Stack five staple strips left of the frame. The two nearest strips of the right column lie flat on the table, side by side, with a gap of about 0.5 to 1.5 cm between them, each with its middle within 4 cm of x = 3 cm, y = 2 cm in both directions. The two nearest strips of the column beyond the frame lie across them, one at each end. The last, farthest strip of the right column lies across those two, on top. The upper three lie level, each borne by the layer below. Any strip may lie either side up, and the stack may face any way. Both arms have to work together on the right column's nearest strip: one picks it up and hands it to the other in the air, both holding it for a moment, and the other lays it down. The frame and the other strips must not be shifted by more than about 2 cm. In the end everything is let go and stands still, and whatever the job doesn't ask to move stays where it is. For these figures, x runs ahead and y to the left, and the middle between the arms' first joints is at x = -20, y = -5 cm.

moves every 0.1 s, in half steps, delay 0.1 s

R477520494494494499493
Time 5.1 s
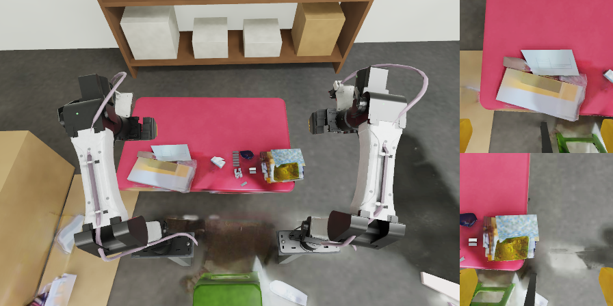C561 R568656357497588548600501505094 L423655358502588547600495505094

R455538489490488496493
R452542486488488496500
R450538484491490494491
R448538481493490493491
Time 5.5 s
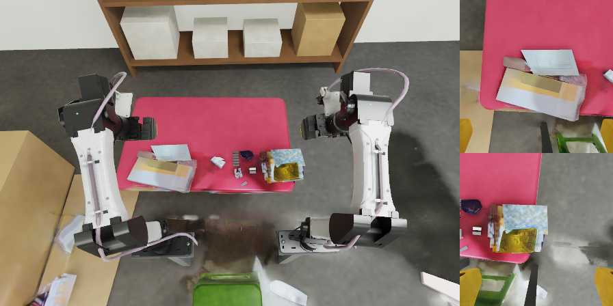C561 R559665355494592539599501514081 L423655358502588547600495505094

R443546478491488492495
R464532484495494495500
R464532486495494495491
R456538485493492495491
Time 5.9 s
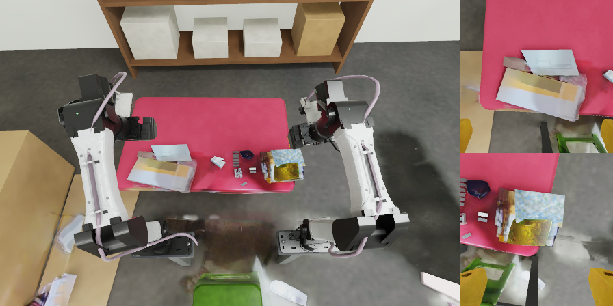C561 R551672353494594533598499521072 L423655358502588547600495505094

R442548480489488494495
R462534488493494495500
R461536490493494495491
R455546489491492494491
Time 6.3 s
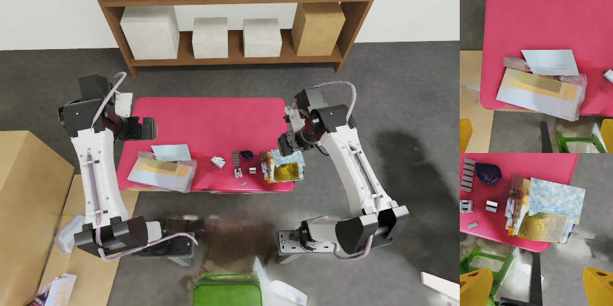C561 R544677350494596528596498528065 L423655358502588546600495505094

R442560484485488493500
R459544489489494494500
R459544489489494494491
R453546488491492494491
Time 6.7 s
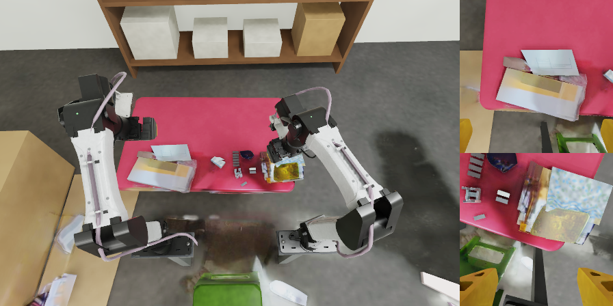C561 R536684348494598521594498535056 L423655358502588546600495505094

R442558484487488494495
R460546487489494494500
R460544487489494494491
R451548488489490494491
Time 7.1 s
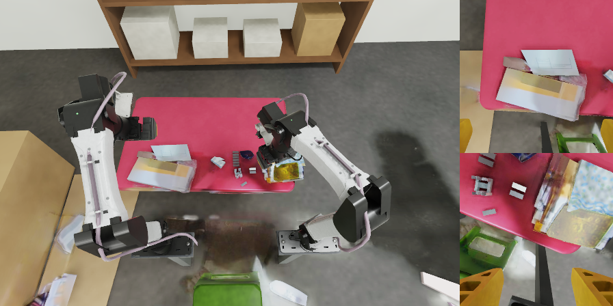C561 R528691346496599514591498541047 L423655358502588546600495505094

R440560484485486493495
R460546485487492494500
R458546483488492496491
R450548484488490498491
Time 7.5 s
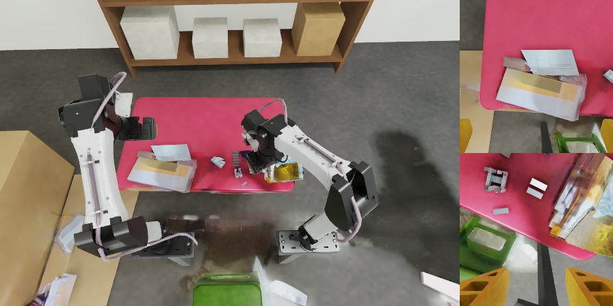C561 R521699344499600507588498547038 L423655358502588546600495505094

R443558478485486495500
R457550481487490496500
R468544485490494498500
R477542490494498501500
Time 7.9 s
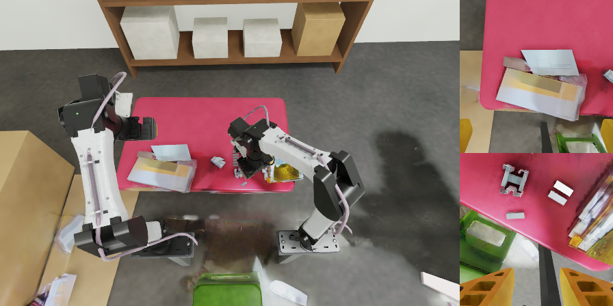C561 R514706343502600502585497553034 L423655358502589546600495505094

R482546487494498501500
R486542486492498501500
R488534486492498501500
R490522488494498501500
